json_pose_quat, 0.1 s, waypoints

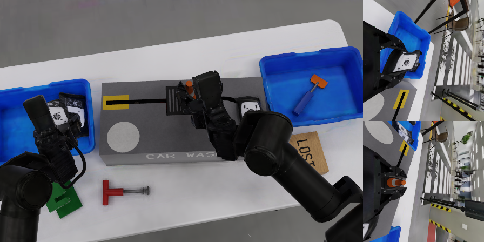R 588 -22 207, 83 17 -53, 20 -98 0, 31. L 559 339 157, 66 19 -72, 27 -96 0, 69. Camera 139 71 1118, 36 -6 -93, -16 -99 0
{"right": {"position": [0.588, -0.022, 0.207], "rotation": [0.051, -0.871, -0.088, -0.481], "gripper": 0.031}, "left": {"position": [0.559, 0.339, 0.157], "rotation": [0.051, -0.920, -0.128, -0.367], "gripper": 0.069}}

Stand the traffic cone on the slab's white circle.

{"right": {"position": [0.587, -0.023, 0.206], "rotation": [0.050, -0.872, -0.091, -0.479], "gripper": 0.011}, "left": {"position": [0.574, 0.388, 0.148], "rotation": [0.035, -0.923, -0.086, -0.373], "gripper": 0.063}}
